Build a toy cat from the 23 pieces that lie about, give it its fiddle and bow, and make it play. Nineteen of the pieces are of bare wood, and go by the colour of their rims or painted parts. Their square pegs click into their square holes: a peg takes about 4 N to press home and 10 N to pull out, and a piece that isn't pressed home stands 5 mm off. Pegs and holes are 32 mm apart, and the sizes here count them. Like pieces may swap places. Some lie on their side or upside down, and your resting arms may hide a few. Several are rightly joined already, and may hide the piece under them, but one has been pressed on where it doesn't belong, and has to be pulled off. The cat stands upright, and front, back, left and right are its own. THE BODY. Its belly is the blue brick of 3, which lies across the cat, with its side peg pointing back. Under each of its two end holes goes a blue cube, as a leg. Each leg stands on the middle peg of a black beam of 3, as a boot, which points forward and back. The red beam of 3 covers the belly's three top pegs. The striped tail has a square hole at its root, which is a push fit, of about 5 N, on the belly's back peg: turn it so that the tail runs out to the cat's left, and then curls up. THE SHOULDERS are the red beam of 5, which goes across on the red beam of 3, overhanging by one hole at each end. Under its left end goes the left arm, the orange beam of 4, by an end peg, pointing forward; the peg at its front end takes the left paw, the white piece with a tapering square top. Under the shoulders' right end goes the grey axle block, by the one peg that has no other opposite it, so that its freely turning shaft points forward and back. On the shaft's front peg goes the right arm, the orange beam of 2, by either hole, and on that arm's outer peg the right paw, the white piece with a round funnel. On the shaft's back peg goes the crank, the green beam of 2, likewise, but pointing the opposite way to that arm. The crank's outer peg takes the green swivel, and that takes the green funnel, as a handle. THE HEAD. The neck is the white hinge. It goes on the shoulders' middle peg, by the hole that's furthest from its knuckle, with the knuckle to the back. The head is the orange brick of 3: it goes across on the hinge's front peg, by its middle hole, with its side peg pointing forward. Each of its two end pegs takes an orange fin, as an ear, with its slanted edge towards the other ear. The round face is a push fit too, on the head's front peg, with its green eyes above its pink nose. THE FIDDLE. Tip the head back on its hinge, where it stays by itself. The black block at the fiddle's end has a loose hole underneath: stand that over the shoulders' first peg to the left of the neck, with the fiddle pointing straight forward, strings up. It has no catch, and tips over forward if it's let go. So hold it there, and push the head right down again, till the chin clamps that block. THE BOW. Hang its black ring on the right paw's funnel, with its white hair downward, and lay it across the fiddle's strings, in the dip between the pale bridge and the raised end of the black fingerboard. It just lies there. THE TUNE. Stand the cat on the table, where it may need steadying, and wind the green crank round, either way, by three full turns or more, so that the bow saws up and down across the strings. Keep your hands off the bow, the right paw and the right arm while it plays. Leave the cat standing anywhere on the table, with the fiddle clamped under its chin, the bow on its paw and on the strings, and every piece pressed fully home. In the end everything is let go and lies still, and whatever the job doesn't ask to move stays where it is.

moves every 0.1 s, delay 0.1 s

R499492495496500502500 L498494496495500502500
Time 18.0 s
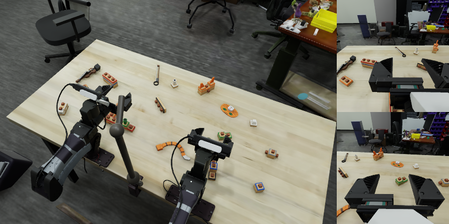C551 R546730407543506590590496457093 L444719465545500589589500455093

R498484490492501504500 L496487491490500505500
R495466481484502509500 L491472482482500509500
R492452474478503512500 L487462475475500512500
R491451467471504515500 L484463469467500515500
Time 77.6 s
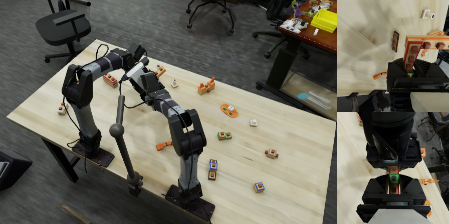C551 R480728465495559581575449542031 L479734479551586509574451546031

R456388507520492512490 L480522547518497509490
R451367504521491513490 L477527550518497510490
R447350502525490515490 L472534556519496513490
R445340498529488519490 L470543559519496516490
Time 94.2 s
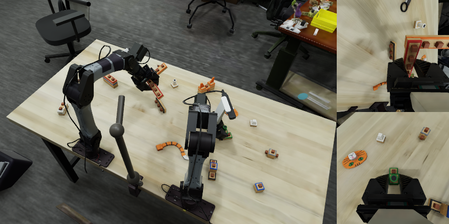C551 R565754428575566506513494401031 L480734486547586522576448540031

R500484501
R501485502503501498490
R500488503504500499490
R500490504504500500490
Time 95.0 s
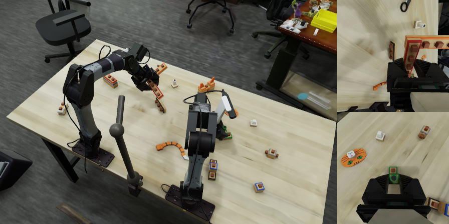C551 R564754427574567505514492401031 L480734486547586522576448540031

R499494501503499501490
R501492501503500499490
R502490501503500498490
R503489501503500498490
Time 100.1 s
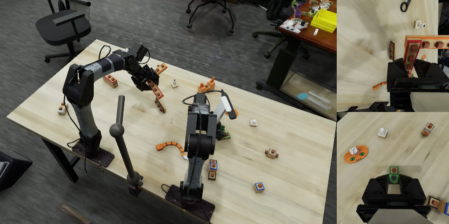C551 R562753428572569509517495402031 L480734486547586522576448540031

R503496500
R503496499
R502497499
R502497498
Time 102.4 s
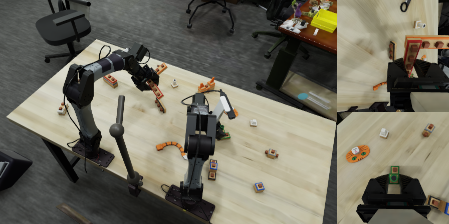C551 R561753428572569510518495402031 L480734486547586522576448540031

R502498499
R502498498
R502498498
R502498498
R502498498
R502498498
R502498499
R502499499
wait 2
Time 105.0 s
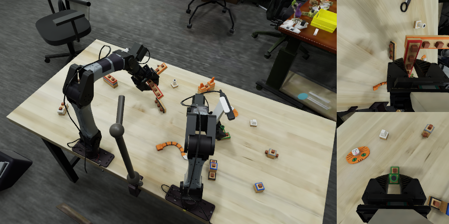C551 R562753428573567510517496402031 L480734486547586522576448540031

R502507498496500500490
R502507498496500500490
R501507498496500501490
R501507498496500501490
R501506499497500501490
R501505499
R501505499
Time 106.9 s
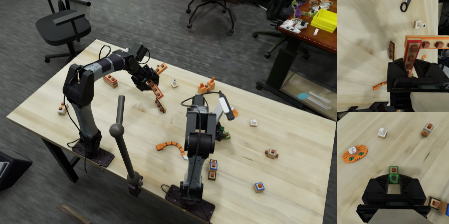C551 R562755427574567508517493402031 L480734486547586522576448540031

R499499502
R497506500499498503490
R494512497498497506490
R490520494496496508490
R487528489495495511490
R483534485492495514490
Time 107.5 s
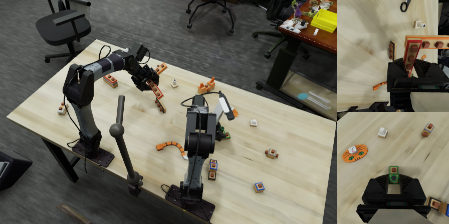C551 R562756427573567509518493402031 L480734486547586522576448540031

R479539481490495517490
R476543477487495518490
R472548473485495521490
R473548473485495520490
R473548473485495520490
R473547473485495520490
R473547473485495520490
R473547473485495520490
R473547473485495520490
R473547473485495520490
R473547473485495520490
R473547473485495520490
R473547473485495520490
R482532482491496514490
R490517492496498508490
R496508497499498504490
R501498503502499501490
R500499503502499501521 L502502498502504503490
R500500502501499502521 L503503496503508505490
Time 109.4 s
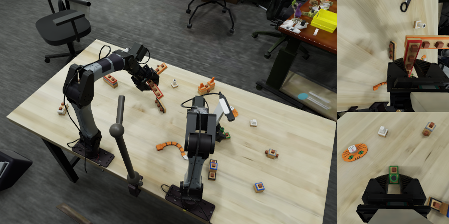C551 R562756427573568510519494402031 L480734486547586522576448540031

R496493501500498502519 L505506492506516510490
R491485501498496501500 L507508488507522515490
R485469497496494502500 L510512484508529520490
R481453495495492503500 L509517483509534523490
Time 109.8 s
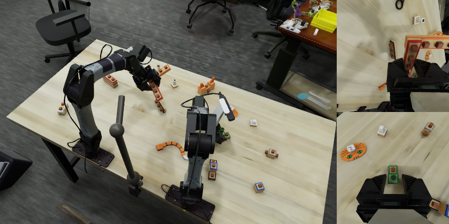C551 R561755426573568508520490403050 L484733483544588520585452521031

R485443487496492506500 L505521481508537525490
R491443477496493509500 L502523480507538526490
R495454469494495512500 L502522480506540526490
R496463467493495513500 L502521479505541525490
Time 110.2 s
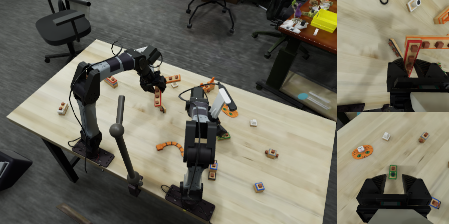C551 R558739424570570512526491404050 L489736477534593515594468488031

R495472472493496512500 L501522479504542525490
R493478477494495511500 L500522478503542524490
R492486485496496508500 L500522477501543524490
R493492491498497506500 L499521476499543523490
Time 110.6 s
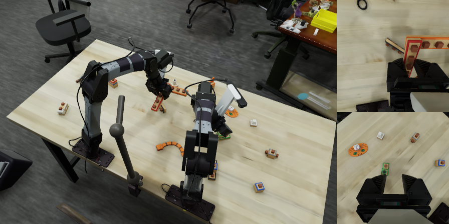C551 R559730417563577509528487405050 L494740471521597509585486449031

R494495496500497504500 L500522475497543522490
R495494499502498503500 L498522474496544522490
R496493501503498503500 L498523472495542521490
R497493501503499502500 L498522471494540520490
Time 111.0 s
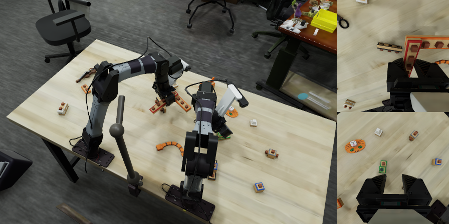C551 R558730415561579507530485406050 L500745462506600503553499415031

R497493502504499502500 L498523471493535518490
R497492502504499502500 L497523473493531516490
R497492502504499502500 L494526479494523513490
R497493501503499502500 L492527484495516511490
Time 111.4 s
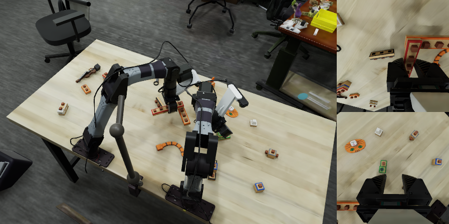C551 R558730415561579507530485406050 L504750454497600498524499403031

R497492501504499502500 L491526490497510509490
R497492502504499502500 L490528493497506508490
R497492502504499502500 L489528493498503508490
R497492502504499502500 L489527493498502508490
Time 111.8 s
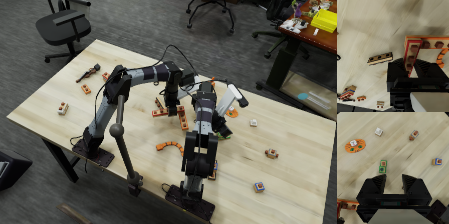C551 R558730415561579507530485406050 L504754453496600499517499402031

R497492501504499502500 L489522493498502508490
R497492502504499502500 L490518494498502507490
R498493501503499502500 L489516493497502507490
R498494502502499502500 L488516493497501508490
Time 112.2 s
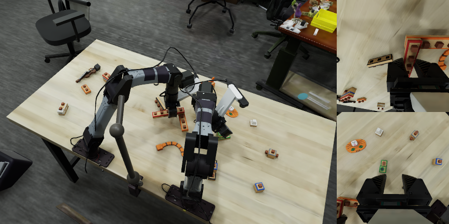C551 R558729414561579508531486406050 L504756453496600499517500401031

R498495502 L487515492497501508490
R499495502503500501500 L487515492497501508490
R499495502 L487515493497501508490
R499496501 L487515492497501508490
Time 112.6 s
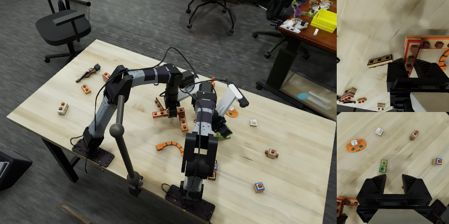C551 R557729415561579508531486406050 L505756454496600499516500401031

R499496501 L487515492497501508490
R499495502 L487515492497501508490
R499496501 L487515492497501508490
R499496501 L487515492497501508490
R499496502 L488513493497501508490
R499496502 L491509495498501506490
R499495502 L494503497499500504490
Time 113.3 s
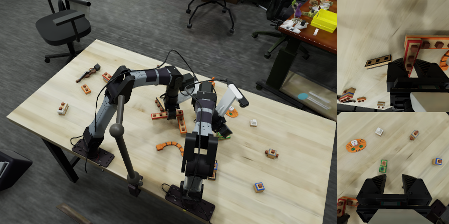C551 R557729415561579508531486406050 L502760452490599497516499401031

R499495502 L496499498
R499496501 L496498498
R499496501 L497498498
R499496502 L497499499
R499496501 L497498499
R499495502 L497499499
R499496501 L497499499
R499496501 L497499499
R499496501 L497499499
R499495501 L497499499
R499496502 L498501499
R499496502 L498503499
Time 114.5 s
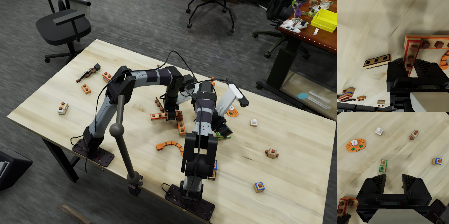C551 R557729415561579508531486406050 L502760452489599497516498401031

R499496502 L499506499
R499496502 L499510499500500499490
R499496502 L501511500
R499497502 L503509501
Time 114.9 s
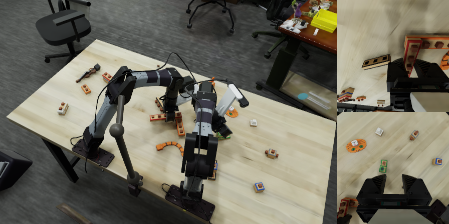C551 R557729415561579508531486406050 L500762451488599496516498401031

R499496502 L505505503502500497490
R499496501 L505504503502500498490
R499496501 L505503503
R499496501 L504503502
R499497501 L504503502
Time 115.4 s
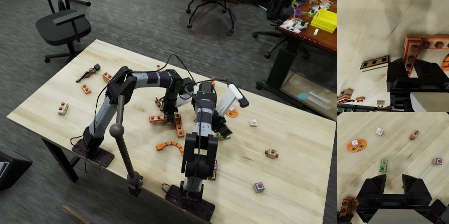C551 R557729415560579509531486406050 L500764451487599496516498401031

R499497501 L505503502
R500498501 L505503502
R500498502 L505503502
R500498502 L505503502
R500498501 L505503502
R500498501 L504503502
R500498502 L504503502
R500498501 L504503502
R500498501 L504503502
R500498501 L504503502
R500498501 L504503502
R500498501 L504503502
R500498501 L504503502
R500498501 L504503502
L504503502
L504503502
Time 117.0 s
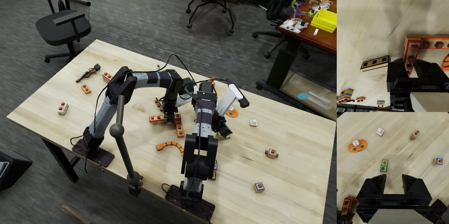C551 R557728415560579510531488406050 L500764451487599496516498401031

L504503502
L504503502
R507500507500503499500 L504503502
R514500513501506499500 L504503502
R528501525501512497500 L504503502
R538505532501516496500 L504503502
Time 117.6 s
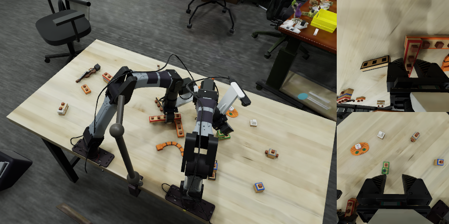C551 R560726417560579509528490405050 L500764451487599496516498401031

R549506542501520493500 L504503502
R556504546502522490500 L504503502
R560508547502522488508 L504503502
R559516543500521488508 L504503502
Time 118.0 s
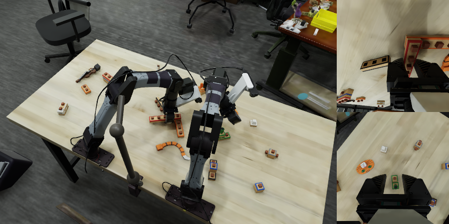C551 R575727433564577500509493401052 L500764451487599496516498401031

R551531532499517490510 L504503502
R543543525498514492506 L504503502
R532546516498511493505 L504503502
R528543517500508494500 L504503502
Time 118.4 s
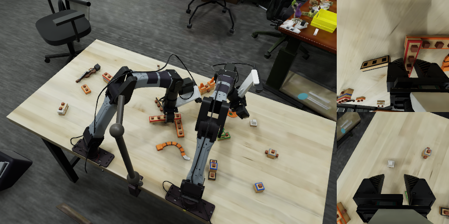C551 R590736446568572490492494400063 L500764451487599496516498401031

R523535512501506494500 L504503502
R520529507502506494500 L504503502
R517523503501505495500 L504503502
R514523500500503496500 L504503502
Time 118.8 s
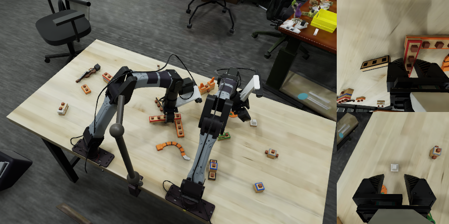C551 R597745450569571489486498401065 L500764451487599496516498401031

R511524498498502497500 L504503502
R509525495496502497500 L504503502
R506523495495501498500 L504503502
R503522494494501498500 L504503502
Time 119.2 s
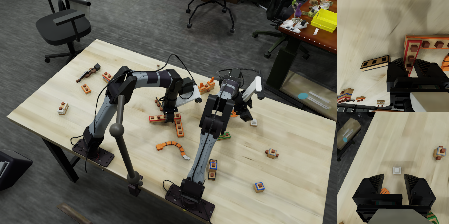C551 R599747451571570490484502401065 L500764451487599496516498401031

R502521493493501499500 L504503502
R502521492493501499500 L504503502
R502521492493501499500 L504503502
R502520492493501499500 L504503502
